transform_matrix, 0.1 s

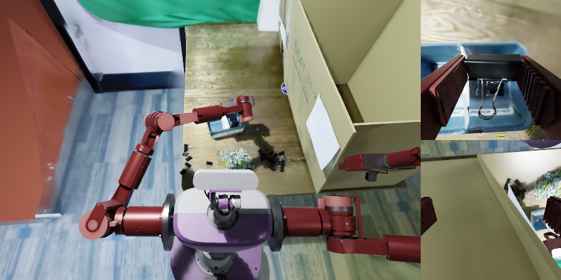R 186 -472 443, 31 5 -95, -2 100 5, 92. L 648 -83 172, 51 5 -86, 22 -97 7, 39. Camera -181 38 1262, 50 0 -87, 0 -100 0
right matrix: -0.949 -0.024 0.314 0.186 -0.007 0.999 0.054 -0.472 -0.315 0.049 -0.948 0.443; gripper: 0.092
left matrix: 0.833 0.215 0.509 0.648 0.220 -0.974 0.051 -0.083 0.507 0.069 -0.859 0.172; gripper: 0.039

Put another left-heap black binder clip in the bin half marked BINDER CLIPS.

left matrix: 0.842 0.137 0.521 0.663 0.145 -0.989 0.026 -0.094 0.519 0.054 -0.853 0.096; gripper: 0.017
